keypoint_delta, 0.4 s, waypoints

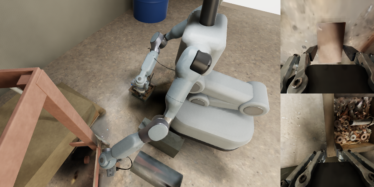R 21 1082 700, 6 99 14, 58 -15 80, 24. L -192 1143 178, -2 99 14, -99 0 -17, 76. Camera 1158, 0 82 57, 100 0 0

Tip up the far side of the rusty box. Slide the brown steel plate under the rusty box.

R501491504515497520488504482 L500497500543500508462499494
